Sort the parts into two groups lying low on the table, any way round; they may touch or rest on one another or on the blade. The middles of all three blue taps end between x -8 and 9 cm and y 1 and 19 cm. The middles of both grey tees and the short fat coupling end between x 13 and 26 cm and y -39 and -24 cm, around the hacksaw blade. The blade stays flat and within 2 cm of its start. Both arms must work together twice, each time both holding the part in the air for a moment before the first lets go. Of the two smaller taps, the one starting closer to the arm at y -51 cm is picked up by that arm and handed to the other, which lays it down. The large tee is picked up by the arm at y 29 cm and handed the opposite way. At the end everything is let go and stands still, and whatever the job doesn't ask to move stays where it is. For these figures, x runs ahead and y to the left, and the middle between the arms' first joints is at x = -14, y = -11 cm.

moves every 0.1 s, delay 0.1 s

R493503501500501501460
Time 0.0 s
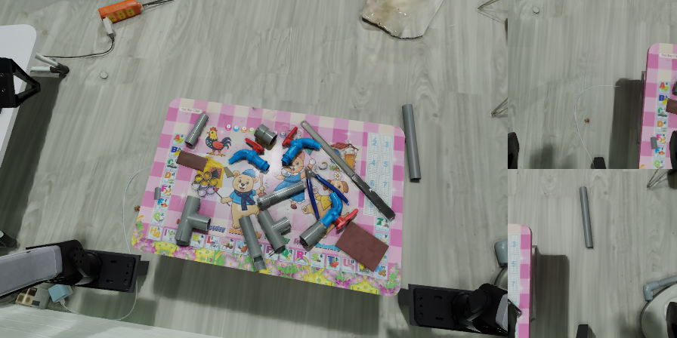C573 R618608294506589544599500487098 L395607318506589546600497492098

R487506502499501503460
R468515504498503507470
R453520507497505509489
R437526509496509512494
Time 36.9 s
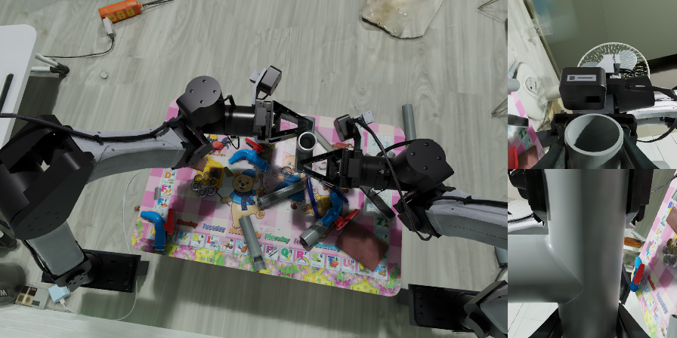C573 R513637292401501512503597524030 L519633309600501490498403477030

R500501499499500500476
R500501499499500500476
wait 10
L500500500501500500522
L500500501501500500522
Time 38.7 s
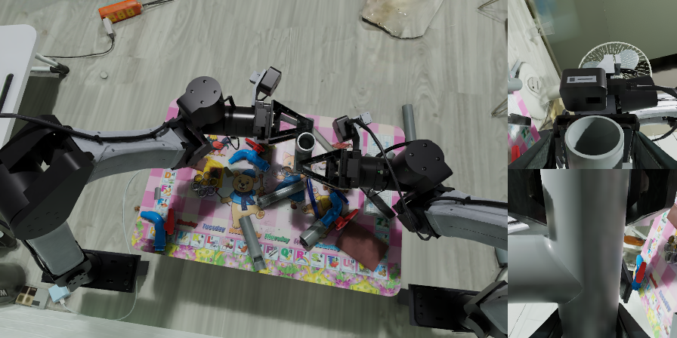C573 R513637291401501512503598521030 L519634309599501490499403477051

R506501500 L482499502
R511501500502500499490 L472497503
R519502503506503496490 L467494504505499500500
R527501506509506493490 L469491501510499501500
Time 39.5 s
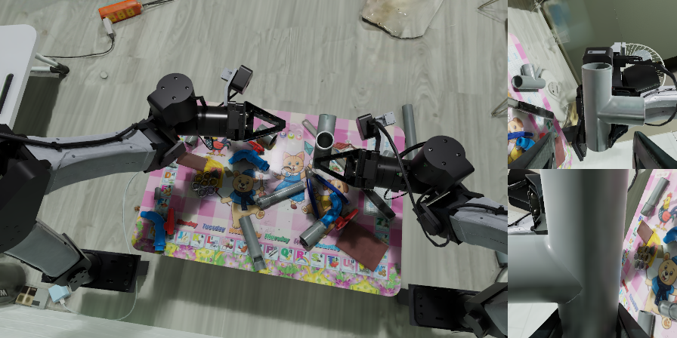C573 R523639294403512523518593530030 L506634310599509496507407464051

R539521522519510463490 L494521499525499523500
R539518524519507460490 L495521500526500525500
R540514524518502457490 L497516499528503526500
R541514521517498456490 L498512499529506526500
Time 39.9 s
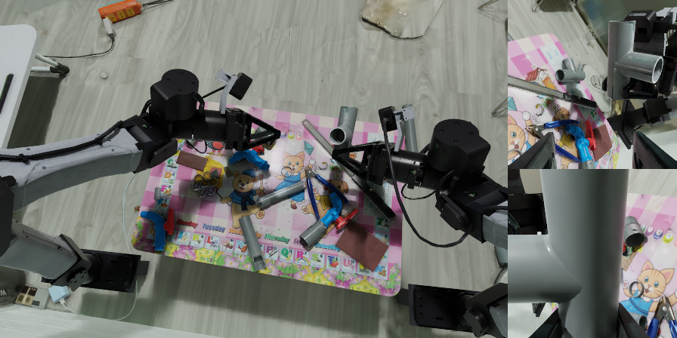C573 R534645302415538538552575541030 L503640309595531502526422444051

R543514518514492454490 L496511499529510527500
R544515515511488453490 L495512499529512528500
R544517515507483452490 L493513498528516530500
R545522512502480452490 L492515497527519531500
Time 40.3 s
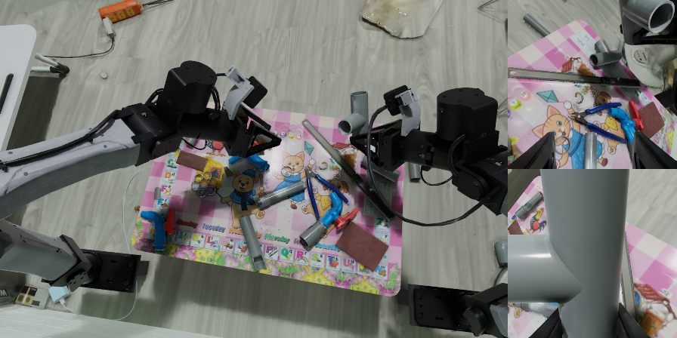C573 R544647310436564542574539554030 L502643309585553506537449422051

R547524509497476453490 L492518496525522532500
R548521507494472454490 L491526496523525534500
R548518506491467456490 L489533495520528537500
R548516504487464458490 L487534494518530538500
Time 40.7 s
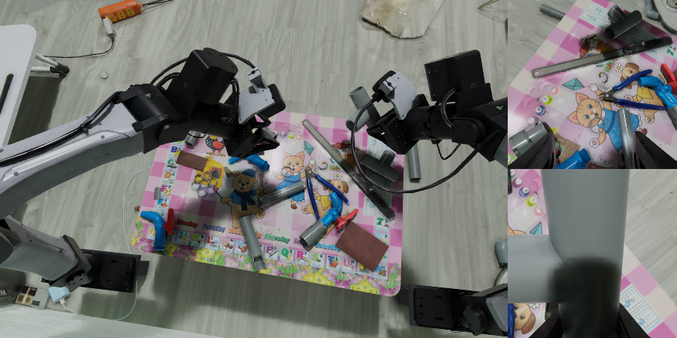C573 R555653318462587532571505570030 L502643309569572507527484405051

R547517501483463463490 L486531493516533538500
R546518497480463466490 L484529492514535537500
R539521491481469474490 L483528491512538537500
R532523487482475480490 L481528490510540538500
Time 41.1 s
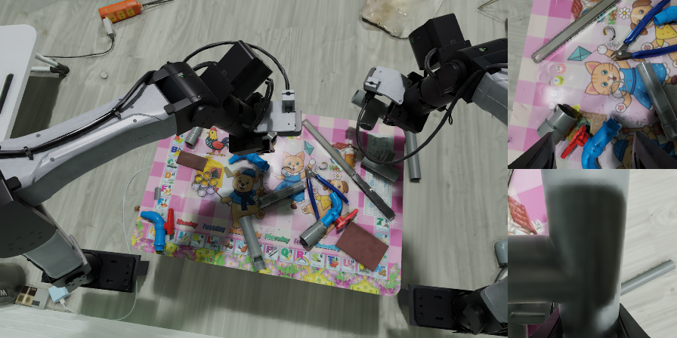C573 R566659326488598515543491590030 L501647309546589505496508400051

R523526483486484488490 L480529489507541538500
R515527486490491493490 L478529488504541537500
R511524488493495497490 L477533488500535533500
R508524490494498498490 L477535489498529528500
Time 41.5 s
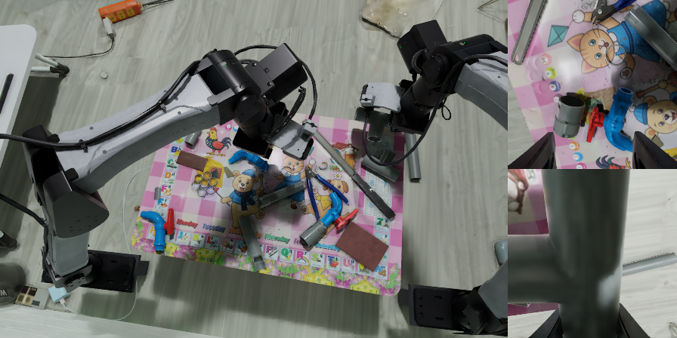C573 R570667324498600505527496596030 L501652309520598504456513411051

R507518494495499499490 L479539490497518521500
R506512495496500499490 L484540492497511515500
R506507495496500500490 L489539493497505510500
R506505493496500500490 L494539494497503508500
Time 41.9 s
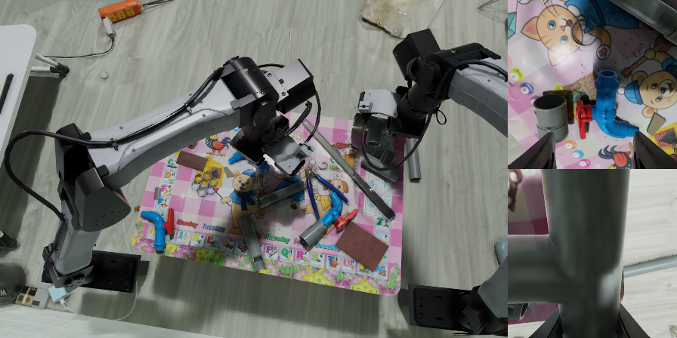C573 R571671324499600504525497597030 L496660307505600502438504422051

R506505492495500500490 L498530496498501505500
R506505491495501500490 L500523497498500504500
R506505491495501500490 L499521496498500504500
R505504491495501500490 L498519495497500505500
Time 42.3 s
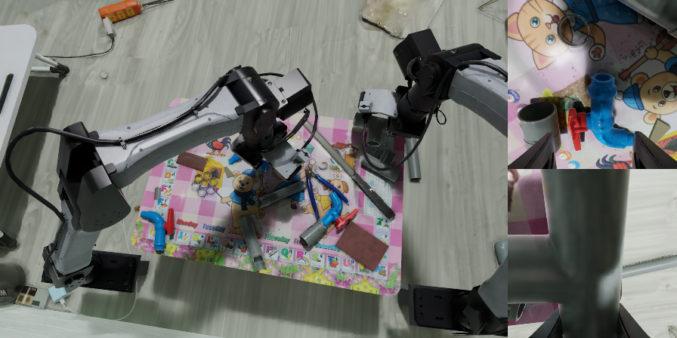C573 R571672324499600504525496597030 L496664307504600502437504423051

R503503492495500499490 L497518494497500505500
R502502493496500499490 L497517494497500505500
R501501494497500499490 L497517494497500505500
R500499496 L496517494497499506500
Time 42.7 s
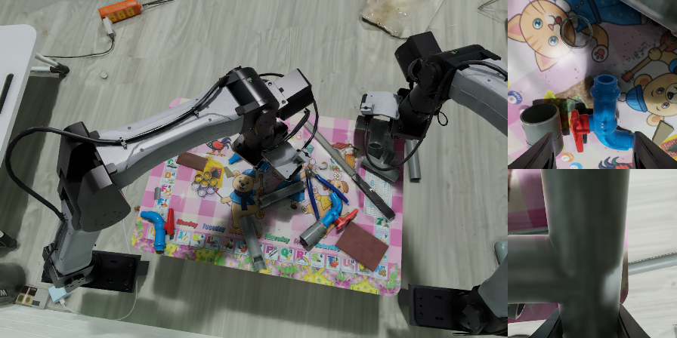C573 R573673323500600501526499597030 L496665308504600502436504423051

R500498498 L496516494497499506500
R500498499 L496512495497499505500
R499498500 L496505497498499503500
L497498498
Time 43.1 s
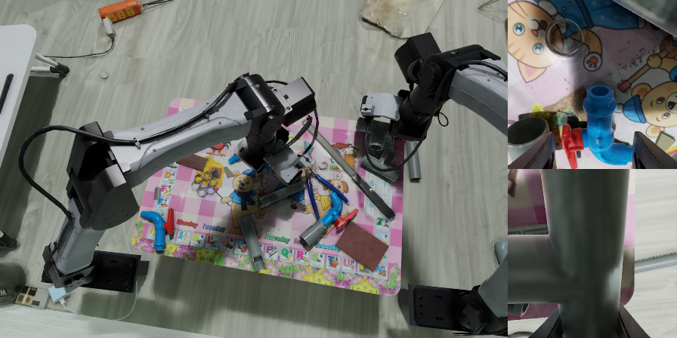C573 R573673322501600500526500597030 L496670306500600500435500424051

R499498501 L497496499
R499498501 L498496499
R499498501 L499496500
R499498501 L500496501
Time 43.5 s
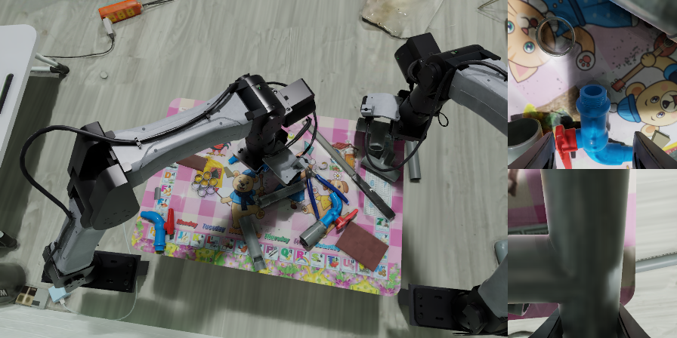C573 R573673322501600499526500597030 L495670306499600499436498423051

R499498501 L501496501
R499498501 L502496502
R500498501 L502497502
R500498501 L502497502
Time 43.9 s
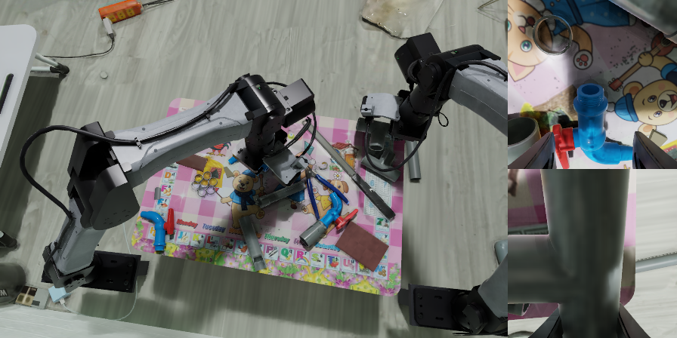C573 R573673322501600499526500597030 L495670306498600499436498423051

R500498501 L501498501
R499498501 L501498501
L501498501
L501498501
L501498501
L501498501
L501498501
L501498501
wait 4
L501502500
L501504500
L501512499501499499500
L502519499
R500501500 L501526498
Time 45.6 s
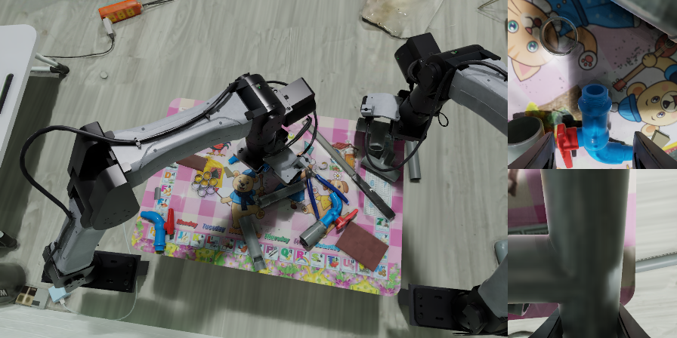C573 R573673322501600499526500597030 L495670306499600499437499423051

R501502499 L502527498
R501507497 L503523499
R501513496 L503520499
R501516496 L502515499
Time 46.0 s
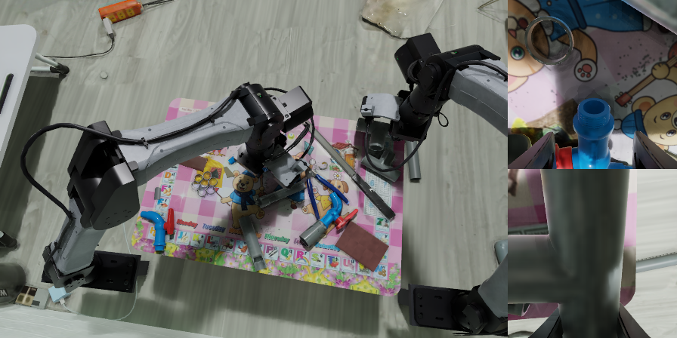C573 R573673322501600499526500597030 L495675306499600499437499422051

R500516498 L500513498
R499512501 L499512497
R499509502 L498512496
R500507502 L498512496
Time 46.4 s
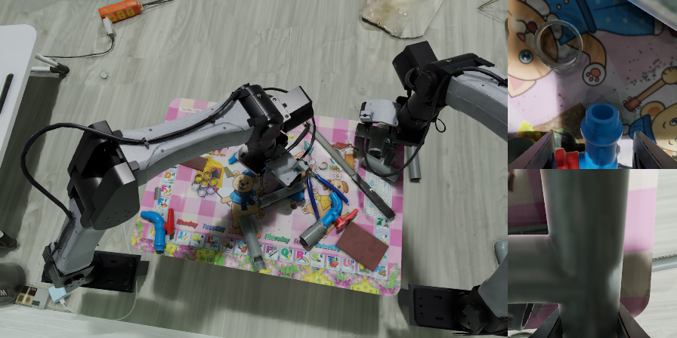C573 R573677320501600499526501597030 L496676306501600500437501422051

R500506501 L498510496
R500506500501499500518 L500506498500500501460
R500506499500499500518 L500505498500500501460
R501505499500500500515 L500503499500500501468
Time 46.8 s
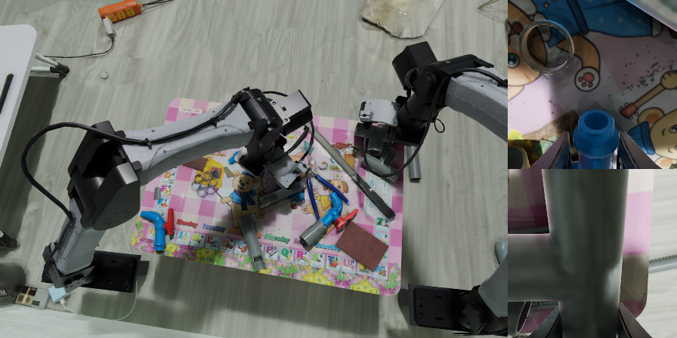C573 R573677320501600500526500597039 L496678306500600500437500422024

R500503500 L499503499499500501485
R500503500 L499503499499500501486
L499503500499500501486
L499503500
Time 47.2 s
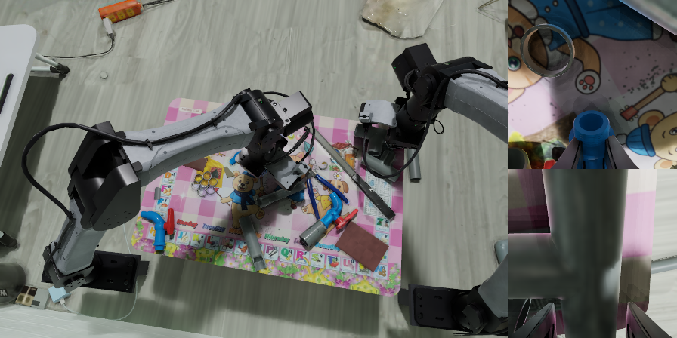C573 R573678320500600500526500597047 L496678306500600500437501422015

L499503499
L499502500
L499502500
L499502500
R500496499 L499499500
R500492499 L499495500
R501477500 L498482500
R501462501 L498469500
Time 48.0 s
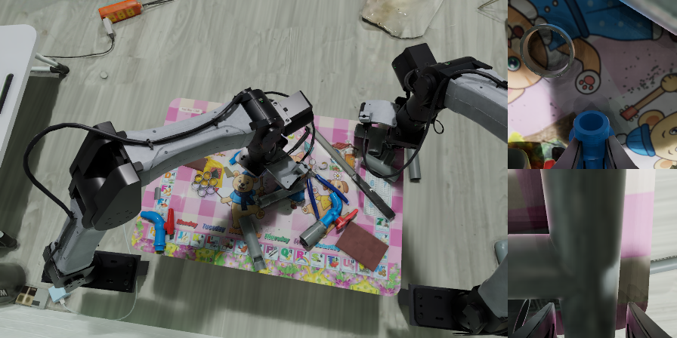C573 R573678321500600500526500597047 L496678306500600500437500422015

R491449502501501501500 L493455497
R482442500502503501500 L488444493
R462450495503507502510 L470448481
R443460490504510504510 L456447472
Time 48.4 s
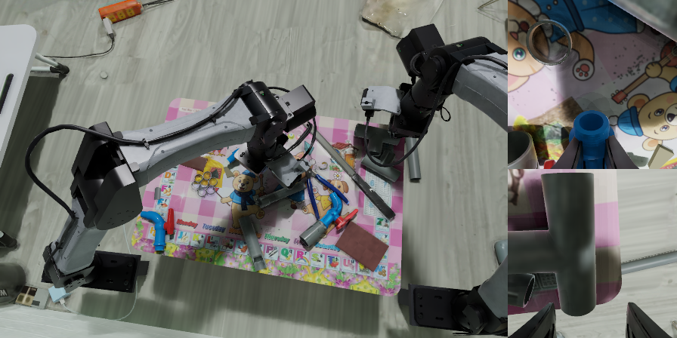C573 R570667324500600503528497596049 L494673305497600498437496422015

R425473487505513506506 L440451460503500496490
R418481488505517508500 L435460455504500494490
R415484493506520511500 L438473455505500493490
R414489498505522513500 L443482458505500492490
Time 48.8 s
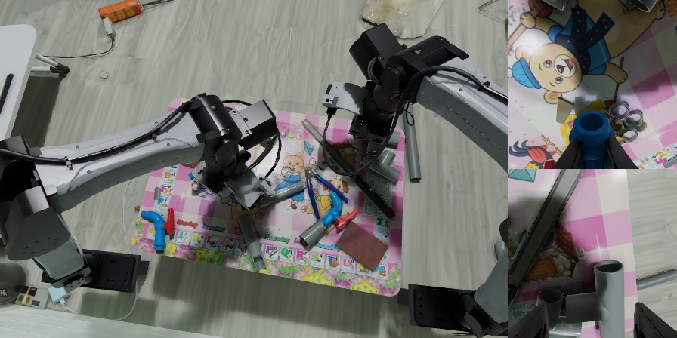C573 R546659320495599510534492594056 L473664290492600496437492422015

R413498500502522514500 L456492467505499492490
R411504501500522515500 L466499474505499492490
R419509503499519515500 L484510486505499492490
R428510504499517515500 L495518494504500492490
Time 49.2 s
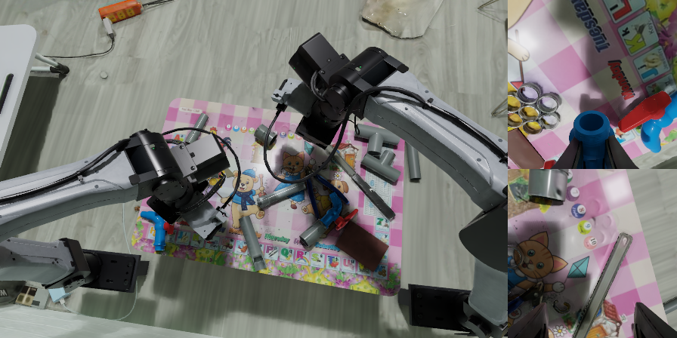C573 R520656318486598517550492586056 L455664278493600496437493422015

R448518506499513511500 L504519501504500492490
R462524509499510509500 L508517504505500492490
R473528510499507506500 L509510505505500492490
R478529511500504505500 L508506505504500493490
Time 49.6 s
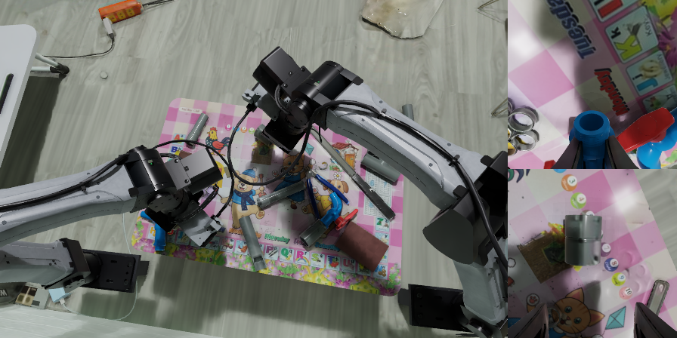C573 R506661319481597518560497580056 L453672276495600497437495422015

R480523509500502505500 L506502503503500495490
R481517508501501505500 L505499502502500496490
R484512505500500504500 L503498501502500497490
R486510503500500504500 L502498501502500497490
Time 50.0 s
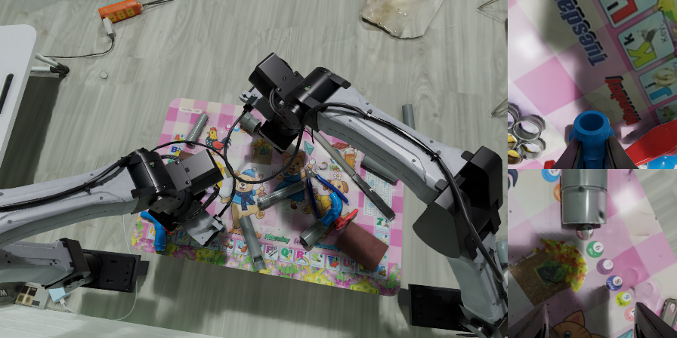C573 R504666321480596519562497579056 L454673277497600498437497422015

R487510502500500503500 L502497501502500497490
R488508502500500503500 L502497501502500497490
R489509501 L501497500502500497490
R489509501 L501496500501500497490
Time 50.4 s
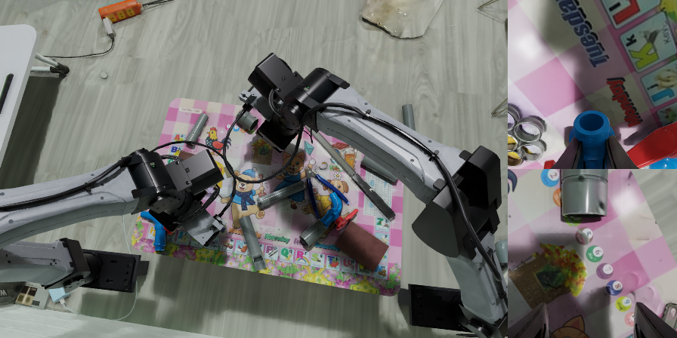C573 R503667321479596519562498578056 L454674277498600499437497422015

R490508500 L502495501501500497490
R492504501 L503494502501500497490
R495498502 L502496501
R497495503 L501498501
